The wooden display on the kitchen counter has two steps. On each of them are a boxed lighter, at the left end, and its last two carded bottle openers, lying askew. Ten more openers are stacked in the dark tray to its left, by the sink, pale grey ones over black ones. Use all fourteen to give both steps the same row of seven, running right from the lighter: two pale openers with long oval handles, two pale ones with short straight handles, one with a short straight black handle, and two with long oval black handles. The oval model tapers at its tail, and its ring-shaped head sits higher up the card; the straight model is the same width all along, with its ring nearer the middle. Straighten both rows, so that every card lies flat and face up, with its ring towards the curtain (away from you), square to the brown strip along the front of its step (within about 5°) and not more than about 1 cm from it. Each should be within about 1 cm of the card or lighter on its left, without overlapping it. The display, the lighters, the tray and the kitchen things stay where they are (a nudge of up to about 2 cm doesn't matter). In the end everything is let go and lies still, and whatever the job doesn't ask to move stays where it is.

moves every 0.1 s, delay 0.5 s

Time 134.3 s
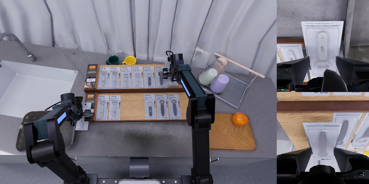C562 R552724402502585552400501502051 L423735337501597525400501502051

R497512500 L531502513500497502490
R497508500 L531503512500497502490
R497507500 L530503512500497502490
R497507499 L530502512500497502490
R497507499 L530502512501497502490
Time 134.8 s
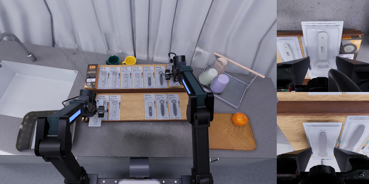C562 R554732404501586550400501501051 L438735342502597525400501502051

R497506500 L531502512501498502490
R498505500 L531503512500498502490
R498502500 L530503513500497502490
L530503512500497503490
L527503511500497503490
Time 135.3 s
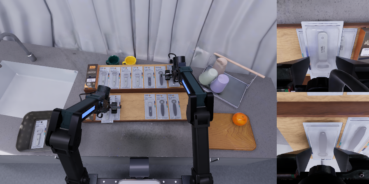C562 R554734404501586551400501501052 L457735348502597525400502501051

L516503507501498503490
L509510505501498503490
L505515506501498503490
L506517507501498502490
L504511506
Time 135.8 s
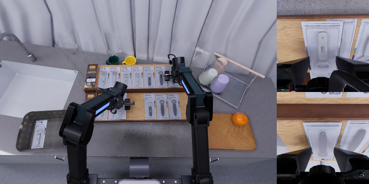C562 R553735403500587550400500500052 L473736352502597525400502501051

L500509505502498502490
L498510504502498502490
L497511504501498502490
L496511503501499503490
L497508503501499502490
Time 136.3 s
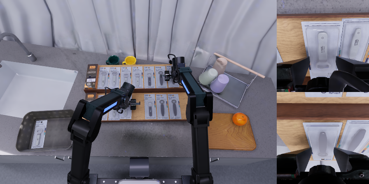C562 R553735404500586550400500500052 L479740354502597524400501501051

L497507504502499502490
L497509503502499502490
L496509502501499502490
L496506502501499503490
L497503502501499502490
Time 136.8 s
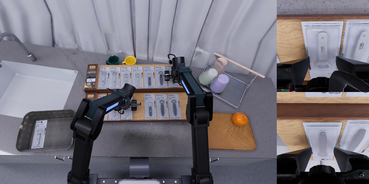C562 R553735404500586550400500500052 L479744354502597524400502501051

L497502503502499502490
L497502503502499502490
L497502502501499502490
L497502501
L498501501
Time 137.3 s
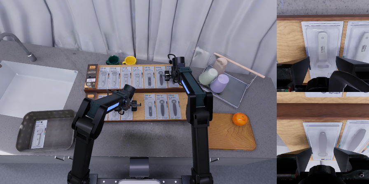C562 R553735404500586550400500500052 L479746354502597524400502501051

hold
hold
hold
hold
R501500500501500500514 L499501500500500501514
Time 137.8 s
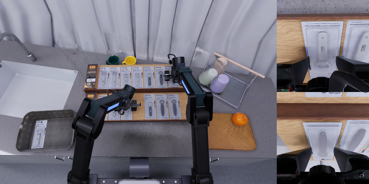C562 R553735404500586550400500500052 L479746355500597525400500500051

R501500500501500500506 L500500500500500500506
hold
hold
hold
hold
hold
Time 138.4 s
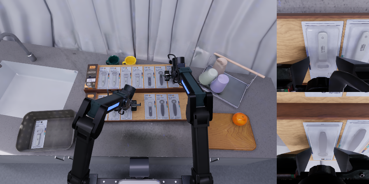C562 R553735404500586551400500500056 L478746355500597525400500500056

R500493500 L500492499
R500485500 L500484499
R501474497 L497472499
R502467495 L495466499
R506475484498500500500 L482476494
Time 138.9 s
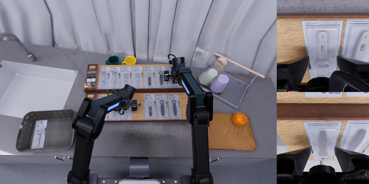C562 R553735404500586551400500500058 L479746355500597525400500500057

R510486473 L470488490
R513496466497500499500 L462497488500500501500
R513497467498500499500 L465497490
R513496469 L467497491501501500500
R513496469500500500500 L466498491
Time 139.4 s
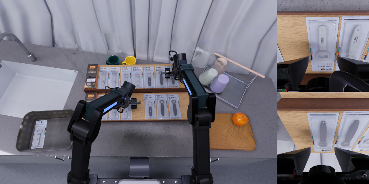C562 R554724402500586552400500500058 L477736354501597526400501499057

R513496469499501500500 L466498491
R512496469 L466498491502501500500
R512496468 L466497492
R512497468499500500500 L466497492
R512496469 L466497491
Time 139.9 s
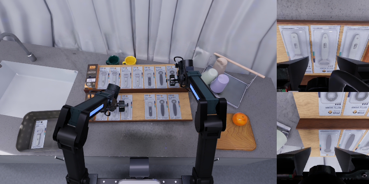C562 R560722384501588548400501501058 L458736348499597524400499497057

R512496468499500500500 L466498490501501500500
R512496468498500500500 L466498491
R512497468 L466497491
R512497466 L466497491
R512497466498499500500 L466497491
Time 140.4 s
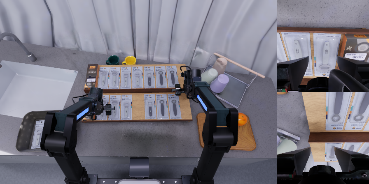C562 R565720368501589546400501502058 L441736343498597524400499496057

R510497474 L466498490502502500500
R507498479 L466498490
R503500488 L466498490
R501500495 L466497491501502500500
L466498490
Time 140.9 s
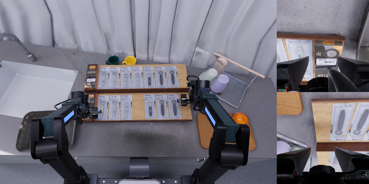C562 R570719353502590544400501502058 L425735338498597524400499495057

L467499490
L468502489501502500500
L468503489
L467506490
L466507491501502500500
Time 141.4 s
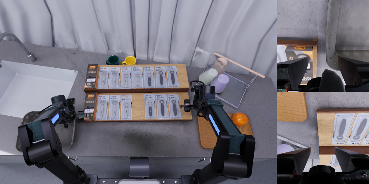C562 R573718346501590543400501502058 L407735333497597525400499493057

L467508491
L467508491
L467508491502501499500
L467508491
L468508491
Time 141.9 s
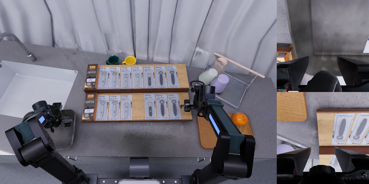C562 R572718346501590543400500502058 L388737327497597524400499492057

L469508490
L469509490
L471508490501502499500
L483505494
L487504496
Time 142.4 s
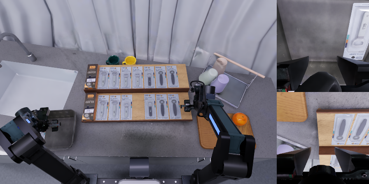C562 R572718346501590543400500502058 L371742322496597525400499491057

L488505497
L487505495501501499500
L490504496
L493503499
L496504499
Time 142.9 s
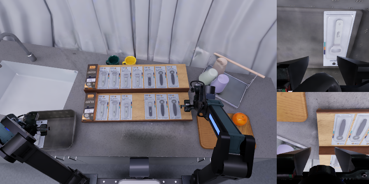C562 R572718346501590543400500502058 L359745318496597525400498491057

L497505499
L497505500
L497505500
L497505500
L498504500
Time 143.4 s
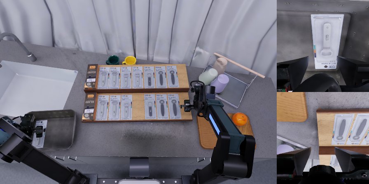C562 R572718346501590543400500502058 L352747317496597525400498491057

L500502501
L501500502
L501500503
L502500502
L502500501
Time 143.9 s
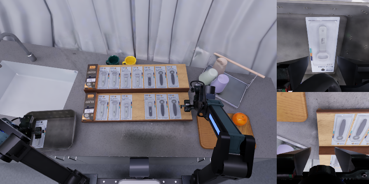C562 R572718346501590543400500502058 L350749316497597525400499491057

hold
hold
hold
L500507500
L500514500
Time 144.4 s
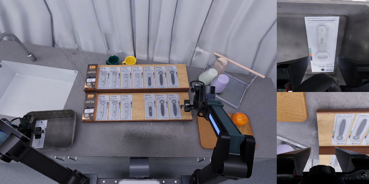C562 R572718346501590543400500502058 L350749316497597526400499492057

L500519500
L499518501
L499514501
L499510501
L499505501500499501460
L500502501500499501460
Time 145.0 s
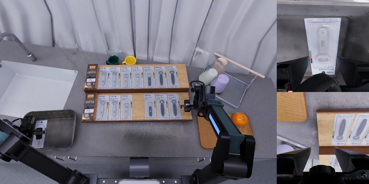C562 R572718346501590543400500502058 L351754316498597526400500492057

L501502501499500500460
L501502501499500500460
L501502500499500500460
L501495500
L500487499
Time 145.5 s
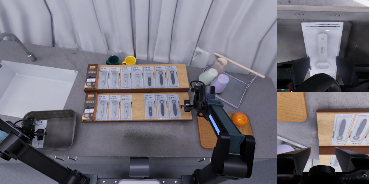C562 R572718346501590543400500502058 L350757316497596526400499492051

L501481499
L499476500
L498483500
L498491500
L499496500
L498496500
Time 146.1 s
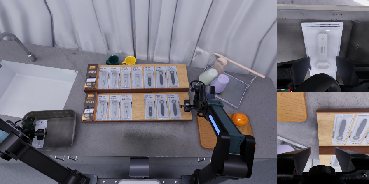C562 R572718346501590543400500502058 L351755316498597525400500493051

L498496500
L498496500
L498496500
L498498500
hold
